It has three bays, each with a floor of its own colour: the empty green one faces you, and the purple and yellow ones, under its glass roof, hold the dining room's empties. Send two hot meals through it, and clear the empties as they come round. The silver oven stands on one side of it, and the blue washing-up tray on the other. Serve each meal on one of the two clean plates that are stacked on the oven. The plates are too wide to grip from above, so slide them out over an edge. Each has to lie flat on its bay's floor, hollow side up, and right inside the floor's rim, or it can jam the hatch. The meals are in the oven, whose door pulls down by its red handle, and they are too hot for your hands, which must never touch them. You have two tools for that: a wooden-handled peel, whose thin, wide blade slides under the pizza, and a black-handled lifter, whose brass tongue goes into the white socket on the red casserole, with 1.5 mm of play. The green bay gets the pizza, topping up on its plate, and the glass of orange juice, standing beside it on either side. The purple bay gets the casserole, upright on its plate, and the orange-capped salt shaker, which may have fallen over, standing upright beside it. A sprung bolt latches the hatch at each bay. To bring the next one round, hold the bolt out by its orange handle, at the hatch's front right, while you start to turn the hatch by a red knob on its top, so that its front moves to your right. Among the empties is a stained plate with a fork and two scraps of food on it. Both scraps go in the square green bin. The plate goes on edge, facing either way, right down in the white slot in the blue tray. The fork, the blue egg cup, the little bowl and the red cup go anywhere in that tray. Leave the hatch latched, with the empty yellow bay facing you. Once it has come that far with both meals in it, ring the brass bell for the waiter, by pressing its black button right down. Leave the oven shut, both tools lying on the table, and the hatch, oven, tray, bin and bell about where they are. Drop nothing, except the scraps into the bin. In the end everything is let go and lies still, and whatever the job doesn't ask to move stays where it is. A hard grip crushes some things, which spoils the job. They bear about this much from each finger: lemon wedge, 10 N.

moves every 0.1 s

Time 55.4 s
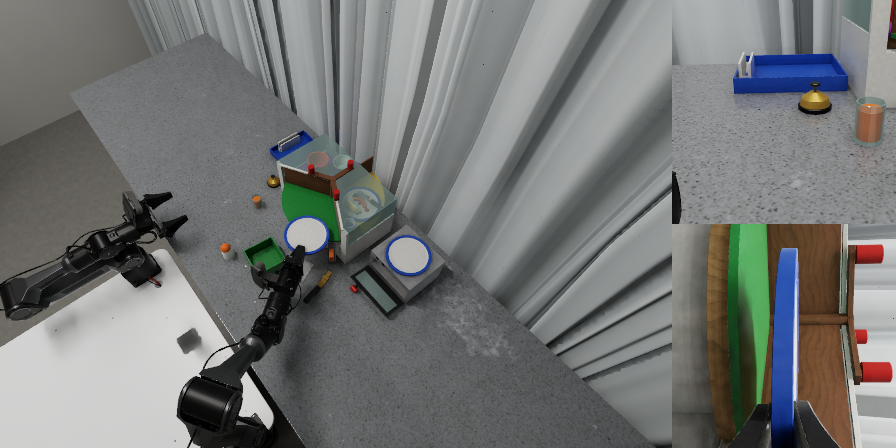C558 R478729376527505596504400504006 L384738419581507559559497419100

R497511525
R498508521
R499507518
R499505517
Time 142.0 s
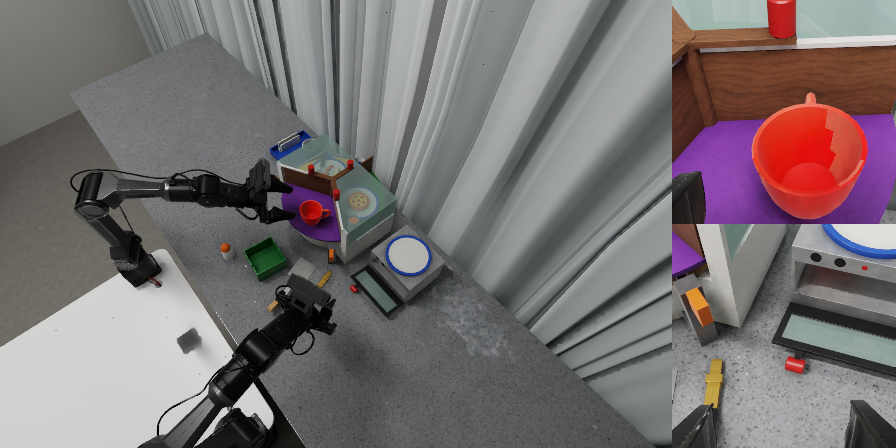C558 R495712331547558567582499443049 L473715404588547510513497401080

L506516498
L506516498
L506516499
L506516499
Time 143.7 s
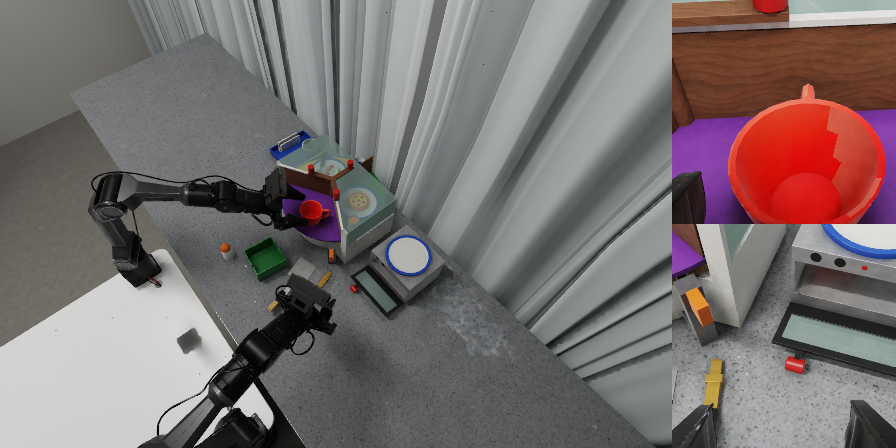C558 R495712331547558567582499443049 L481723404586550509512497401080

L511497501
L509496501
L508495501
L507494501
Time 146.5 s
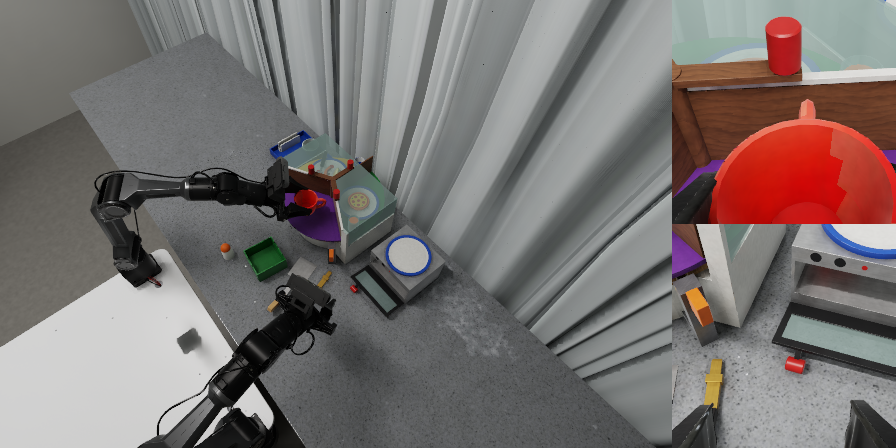C558 R495712331547558567582499443049 L482714407588547510512498401064

L470473534502496499490
L473483532501497500490
L476489532501497501490
L478491534501496501490
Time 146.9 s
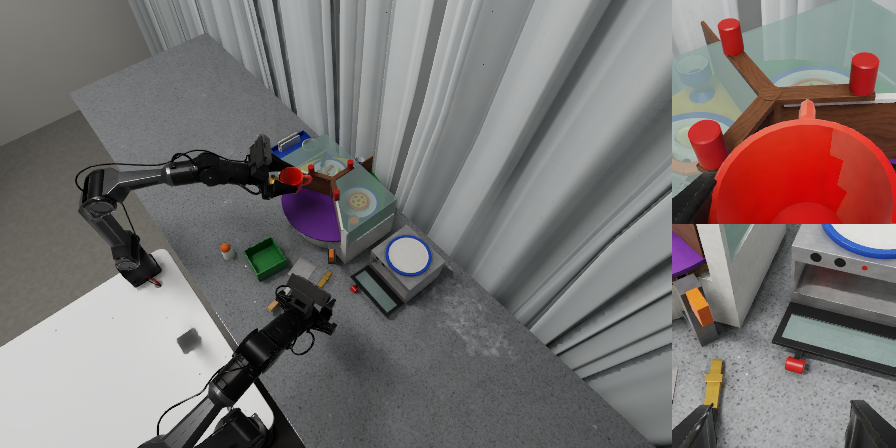C558 R495712331547558567582499443049 L473704418589544515516501401064

L480492535500496501490
L482494538500496502490
L483497540500496502490
L485497540500496501490
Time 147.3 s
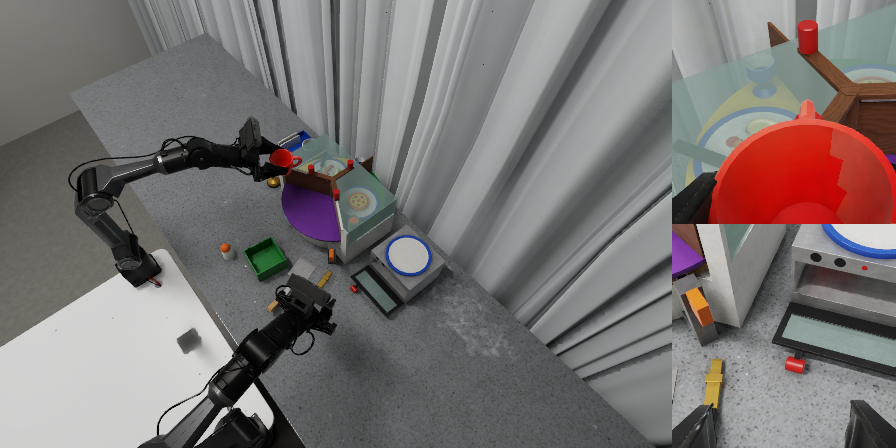C558 R495712331547558567582499443049 L466701431588544520521503402064

L488498541499497501490
L491500542499498501490
L493503541498498501490
L498513542497500502490
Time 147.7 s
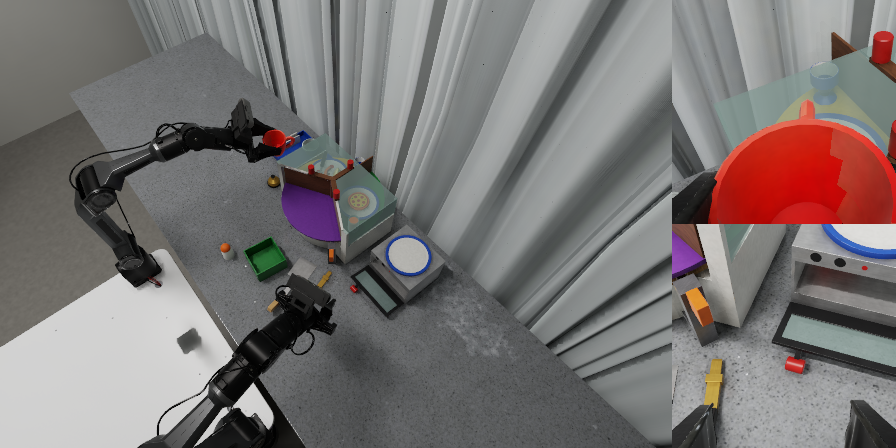C558 R495712331547558567582499443049 L461697445587542525525506403064

L501521543496501503490
L503523539496502503490
L506527536495504503490
L509531533494506503490
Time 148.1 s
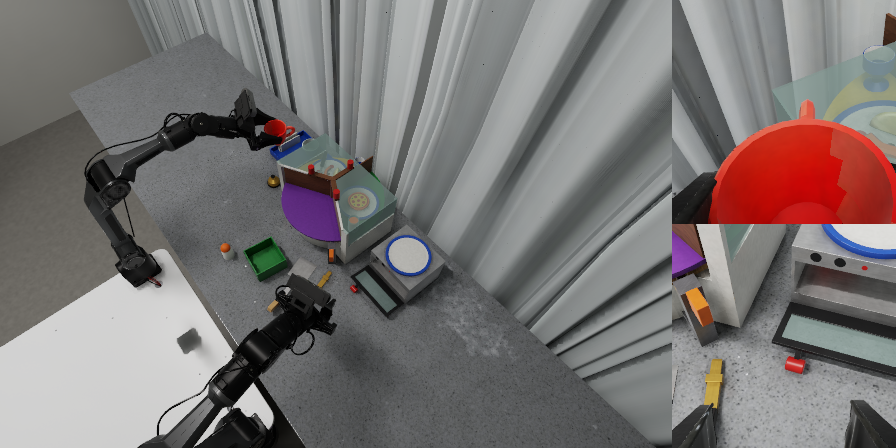C558 R495712331547558567582499443049 L461702459586544525525507403064

L511530528493507502490
L514536522492509501490
L517539516491511501490
L517537510491511500490
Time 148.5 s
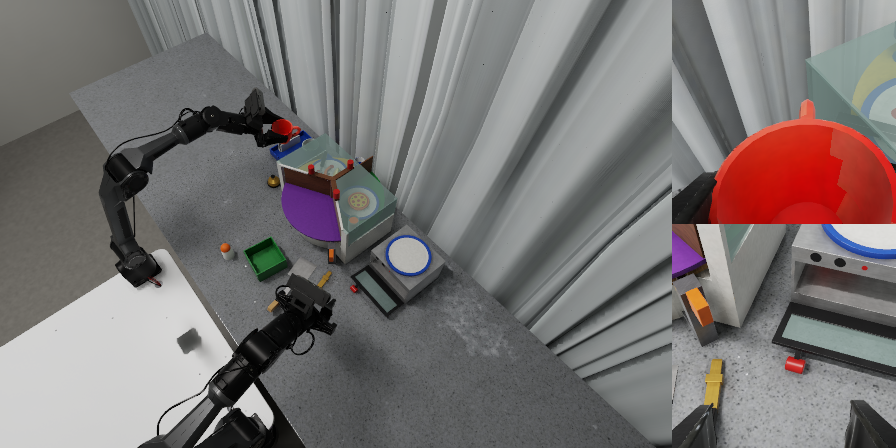C558 R495712331547558567582499443049 L464712469587546519518505402064

L518539503491512500490
L519539497490513499490
L519536493490513498490
L518535495491511498490
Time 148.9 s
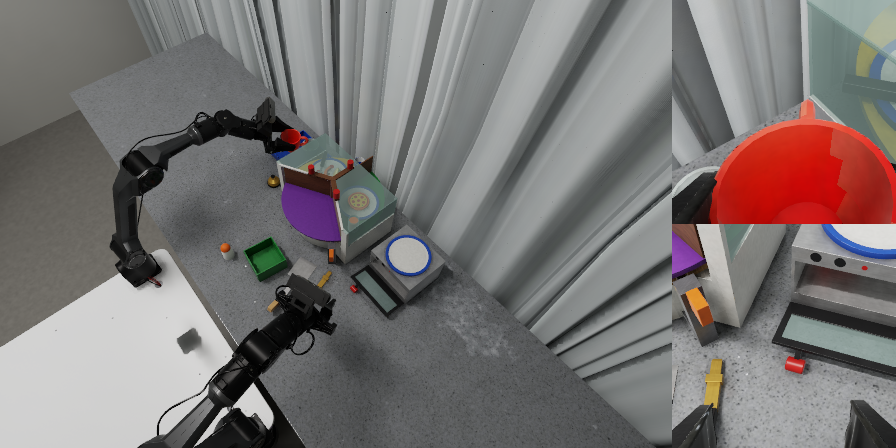C558 R495712331547558567582499443049 L469726472587549510510502401064

L516533498493509498490
L515532500494507499490
L514530500494506498490
L510519497494505498490
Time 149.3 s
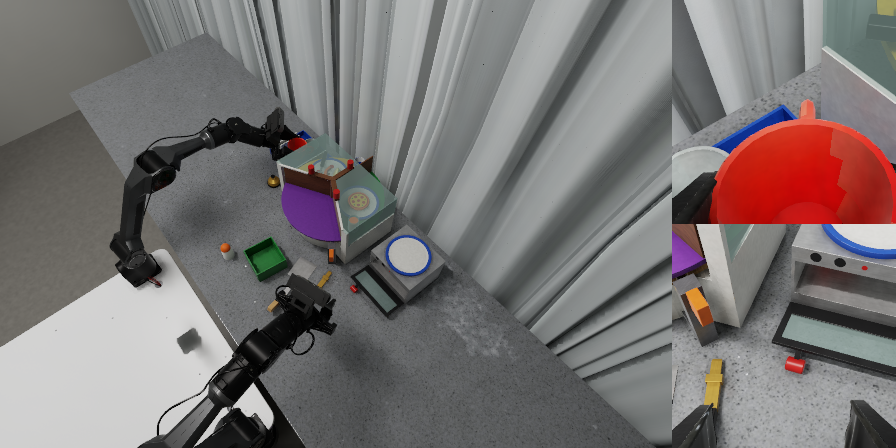C558 R495712331547558567582499443049 L473739475586551507506503400064

L507506493493504497490
L504496489493504496490
L504491488493504495490
L503491487493504495490
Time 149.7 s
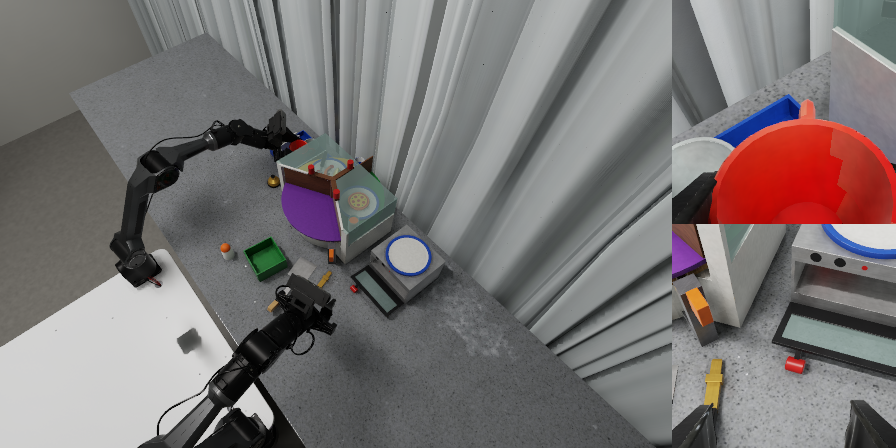C558 R495712331547558567582499443049 L473741476585551507507503400064

L503492487493504496490
L503492487493505496490
L502494487494505497490
L501495490495504498490
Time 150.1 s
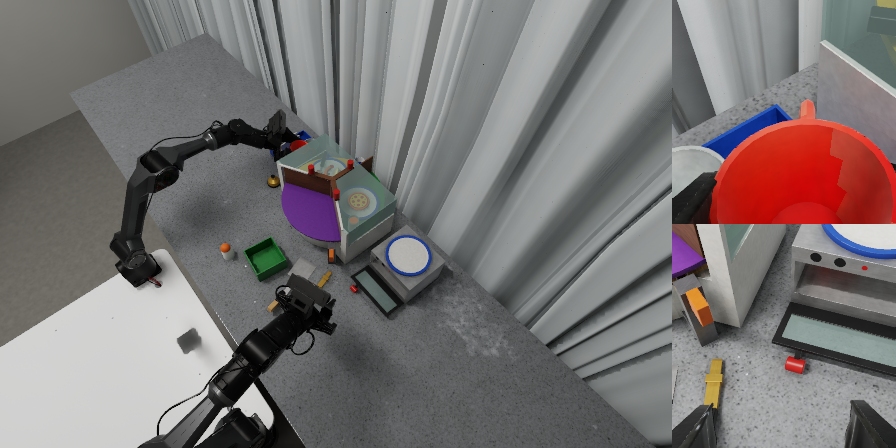C558 R495712331547558567582499443049 L474740474587549503505498400064

L503505493497503499490
L505513495
L505516497
L505522498
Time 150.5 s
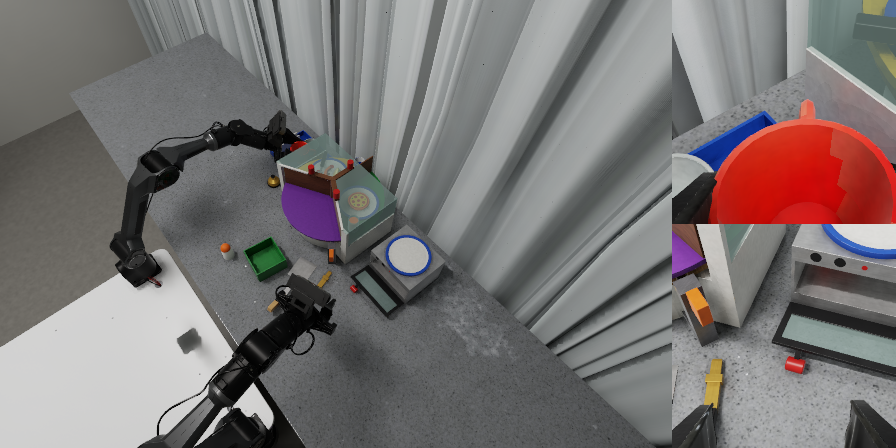C558 R495712331547558567582499443049 L474740473588548501503497400064

L504524499
L504522498499501501490
L504518497
L504516496
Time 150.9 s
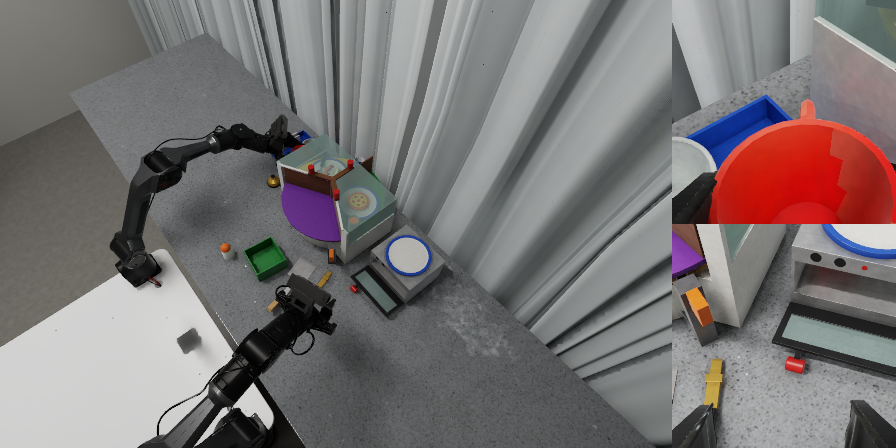C558 R495712331547558567582499443049 L475745474588547501503497400064

L504516496
L504514496
L504514497
L503514498499500502490
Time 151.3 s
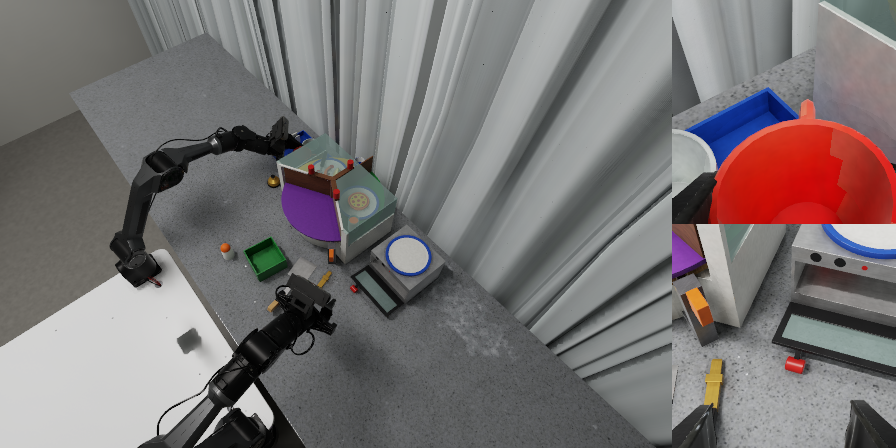C558 R495712331547558567582499443049 L475747475588548502504497400064

L503511497
L503508497
L503507496
L502507495
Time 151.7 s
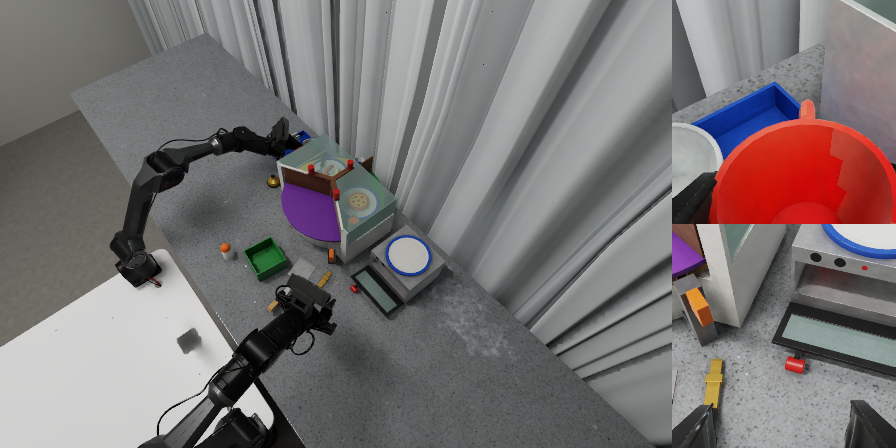C558 R495712331547558567582499443049 L476748475588548503505497400064

L502507495
L502506495
L502506495
L501505497
L500503498
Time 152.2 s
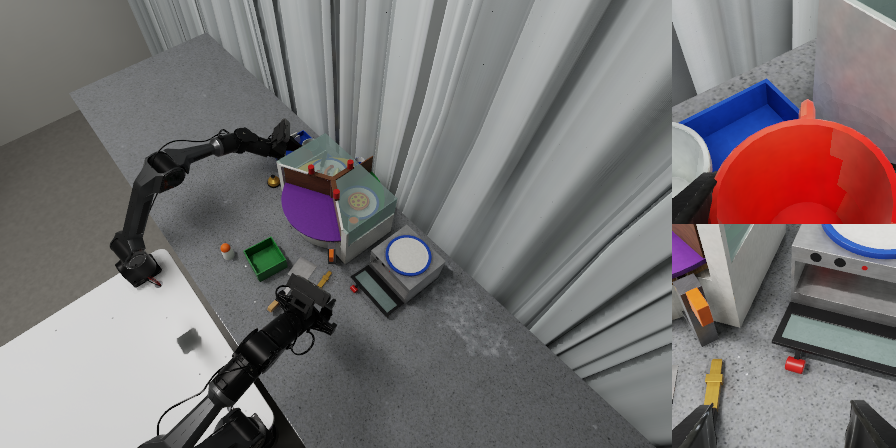C558 R495712331547558567582499443049 L476749474587548502504497400064

L500502499
hold
hold
L500500500500500500514
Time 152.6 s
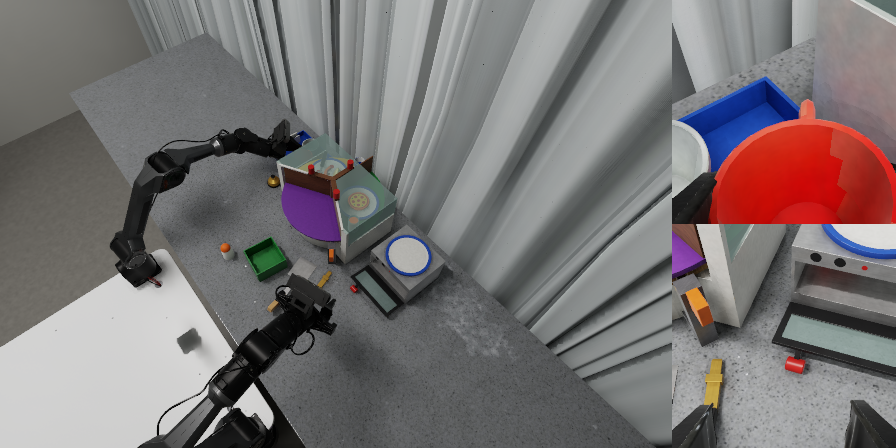C558 R495712331547558567582499443049 L476749474587549502504496400065

L500500500500500500507
hold
hold
hold
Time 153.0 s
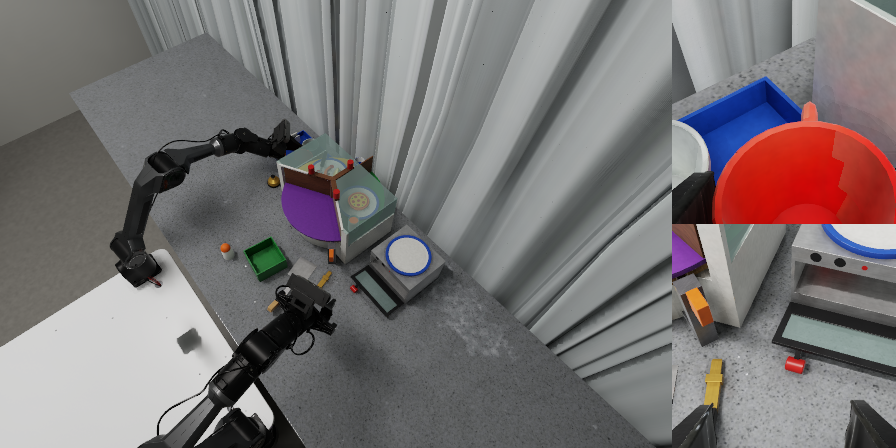C558 R495712331547558567582499443049 L476749474587549502504496400071

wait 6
L496486500
L492473501501499500500
L481467498499495503500
L472466495498492507500
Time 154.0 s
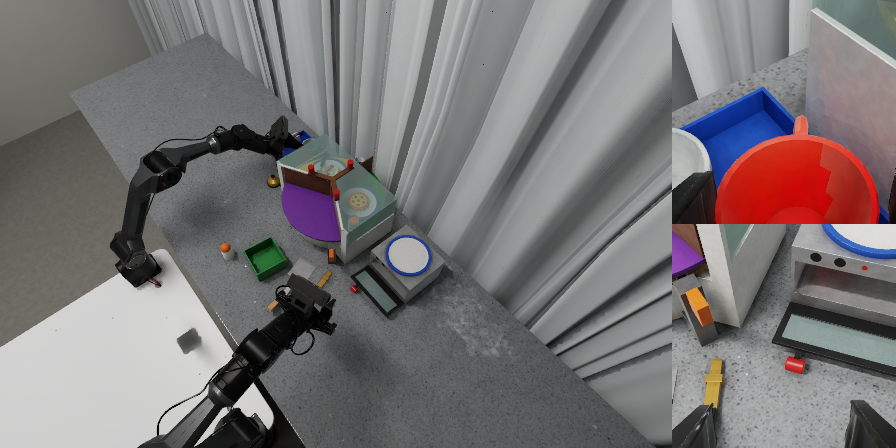C558 R495712331547558567582499443049 L474743473586550503506495400071

L464476489496489510485
L460489485495487512485
L464498486496487511492
L466502486497487510500
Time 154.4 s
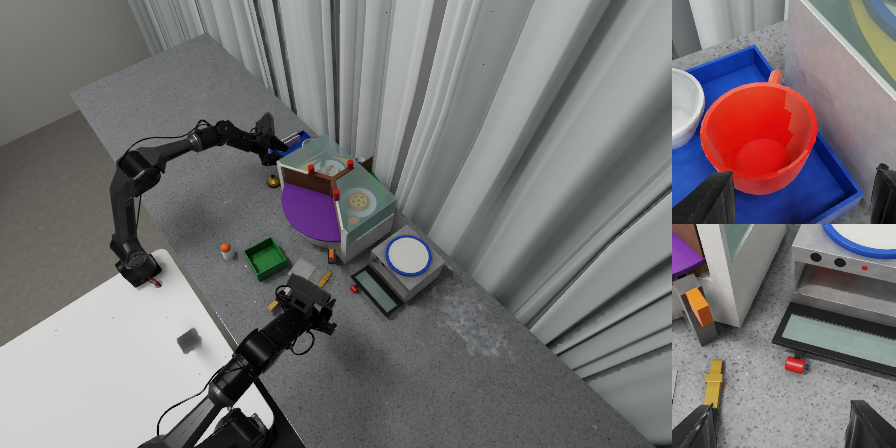C558 R495712331547558567582499443049 L462738466579561508517490402056

L467503483498488510500
L467503481499489509500
L468503480500490508500
L470505479501490508500
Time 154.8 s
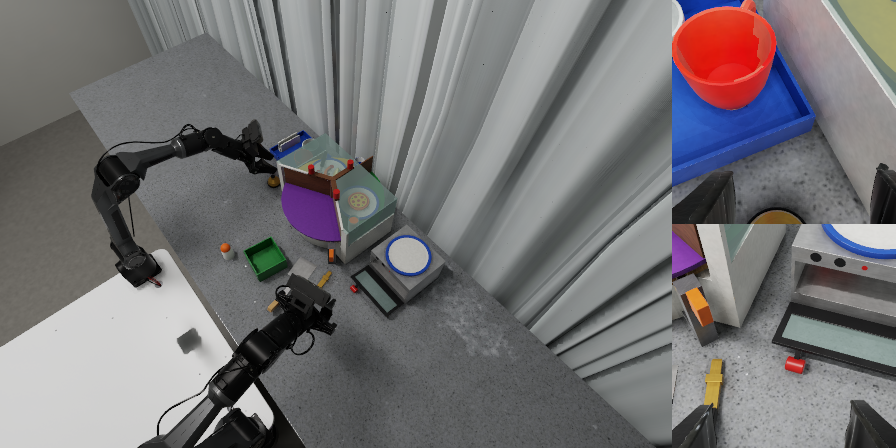C558 R495712331547558567582499443049 L451737456572568511526488404056

L472506480502491507500
L473508479503492506500
L474509478504493506500
L475509478504493505500
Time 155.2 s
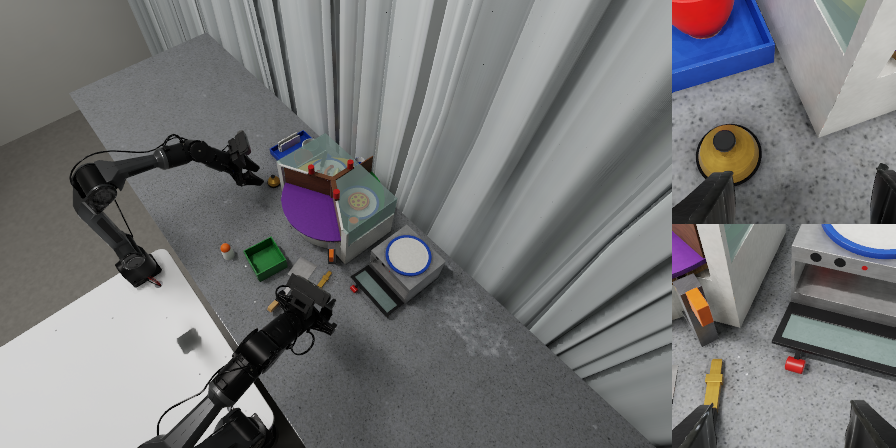C558 R495712331547558567582499443049 L442737444567573514532489406056

L477510478504495505500
L479510478505496504500
L480511478506497503500
L482512477506499503500
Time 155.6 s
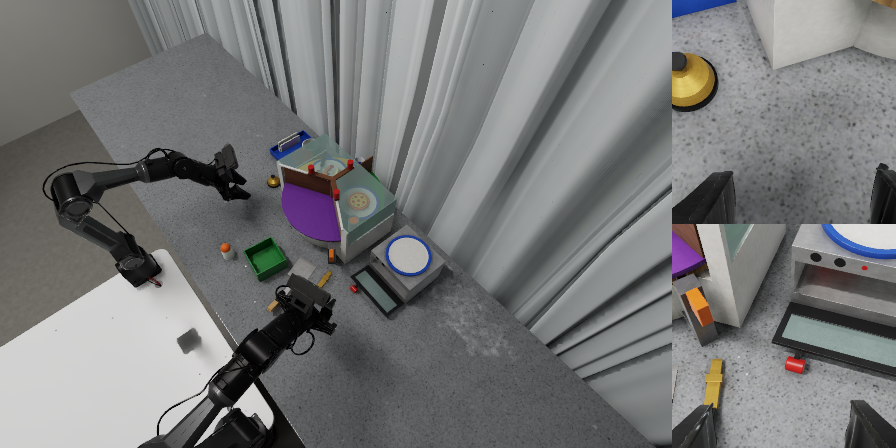C558 R495712331547558567582499443049 L433738432563576515534491406056

L484512477507500502500
L486512476507502502500
L493510488507501501500
L495511487507502500500
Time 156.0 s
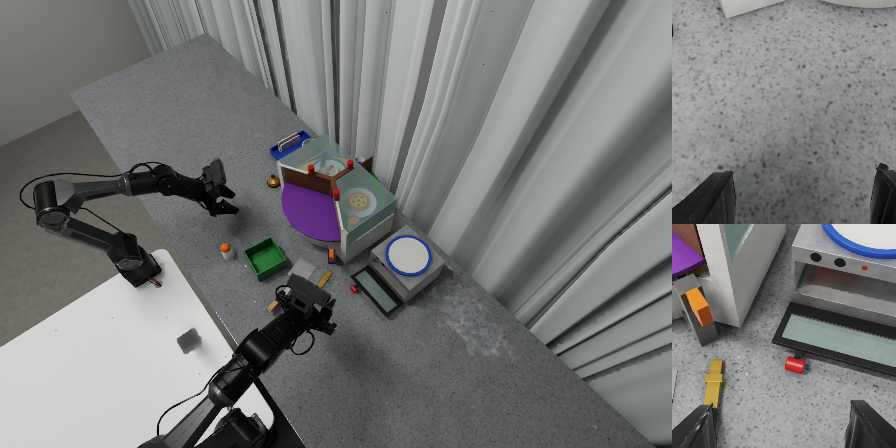C558 R495712331547558567582499443049 L427739420563576515531493405056

L495512483507504499500
L493513476507506499500
L498511485507504500500
L499511484507506499500
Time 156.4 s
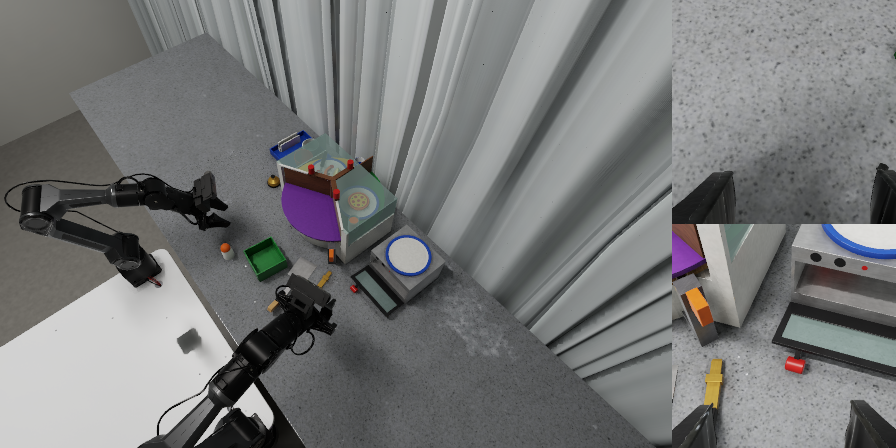C558 R495712331547558567582499443049 L422741410564576512526494404056

L500512480507508499500
L498513473507511498500
L502512481507508499500
L502510484506508499500
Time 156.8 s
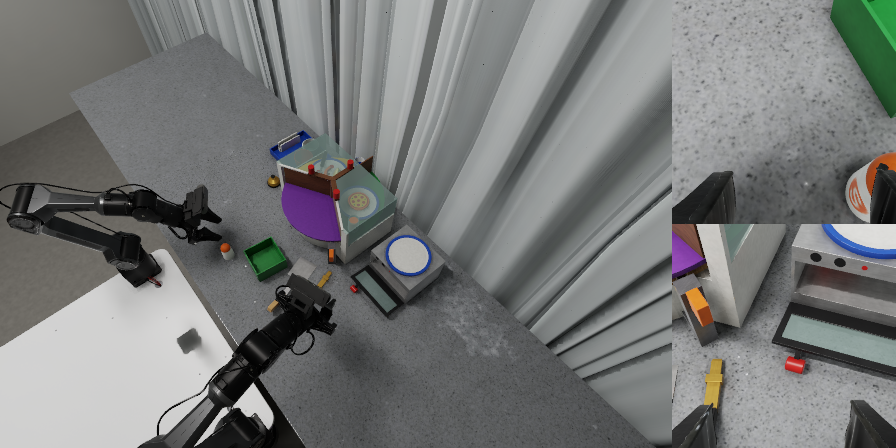C558 R495712331547558567582499443049 L418743399566575507516495401056

L502508486505507499500
L502507486504507499500
L504508492505505500500
L505509495505505500500
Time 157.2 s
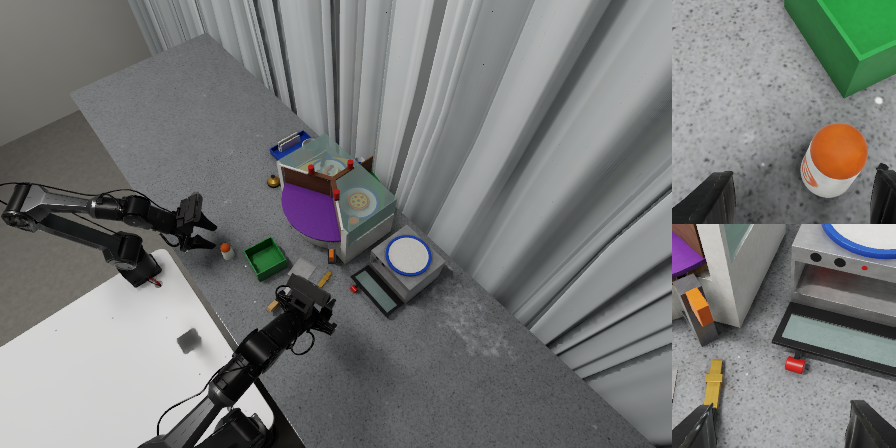C558 R495712331547558567582499443049 L415743393568573502510493401056

L505509497505504500500
L505509497505504501500
L506509497505504501500
L506509499506504501500
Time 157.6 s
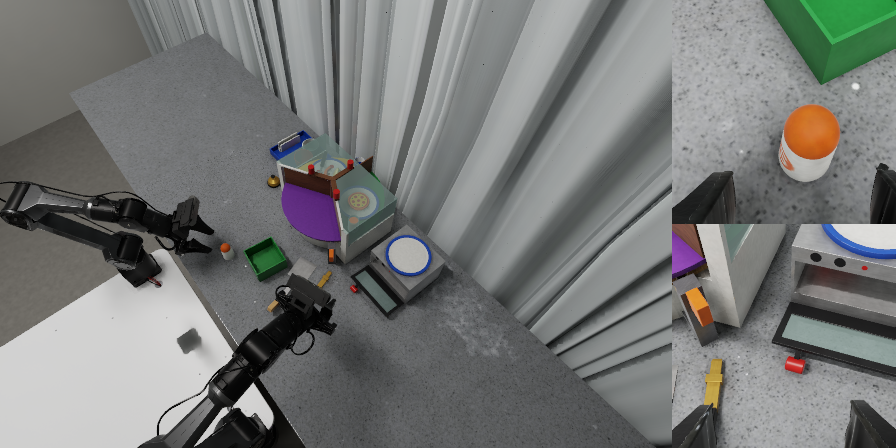C558 R495712331547558567582499443049 L413743390568573499507492401056

L507509499506504501500
L507508499506504501500
L508508500506503501500
L509508503506502500500
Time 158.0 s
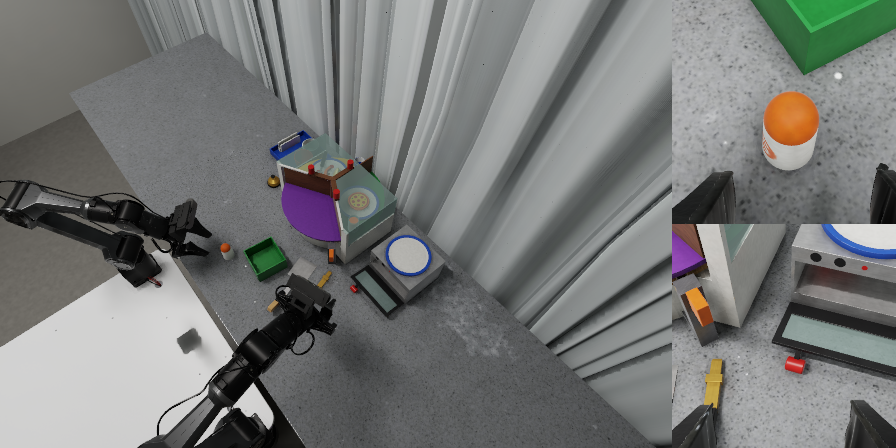C558 R495712331547558567582499443049 L411744388568573497505492400056

L510508505506502500500
L511508506506502501500
L513507506506502500500
L513507506506501500500
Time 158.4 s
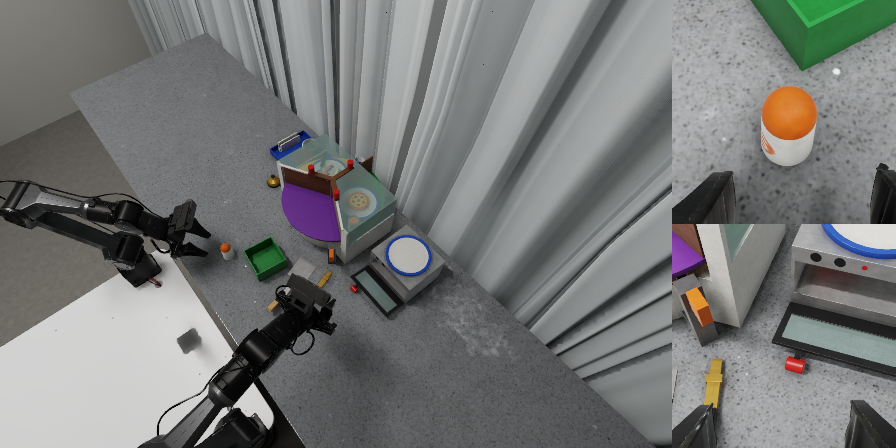C558 R495712331547558567582499443049 L411744387568573497504493400056

L513507506506501500500
L512507505505501501500
L509506503504501501500
L505503502
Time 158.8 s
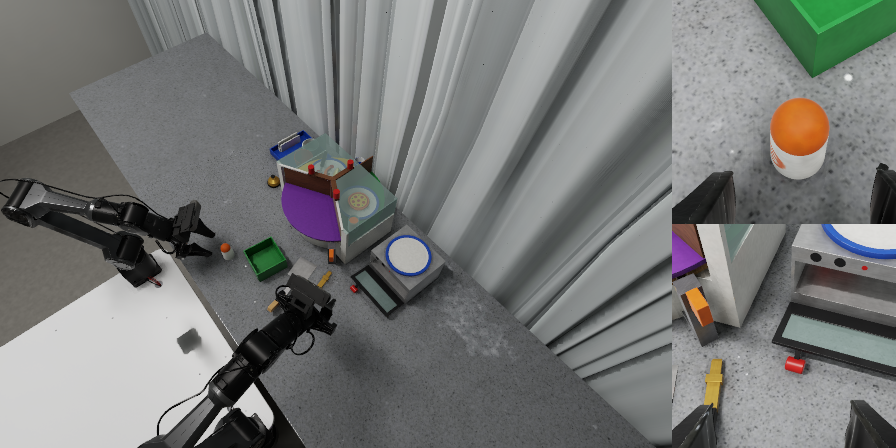C558 R495712331547558567582499443049 L413745389568574500503497400056

L503501501
hold
hold
hold
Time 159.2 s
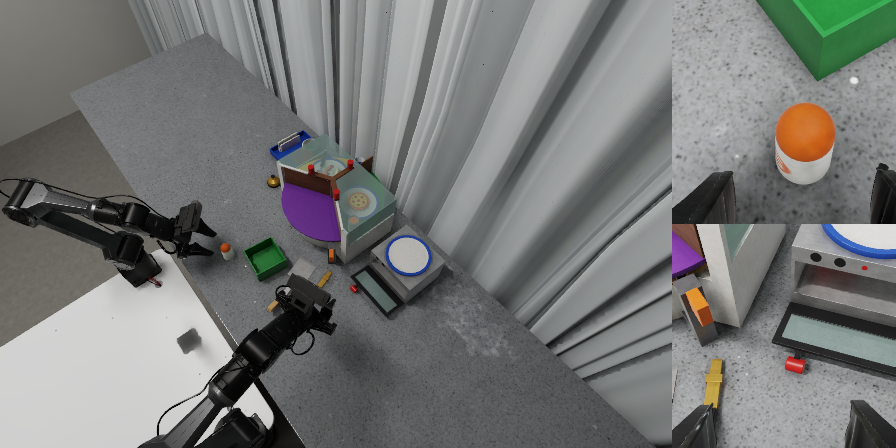C558 R495712331547558567582499443049 L414746389568574501503498400056

hold
L507507499
L513513499
L514514499
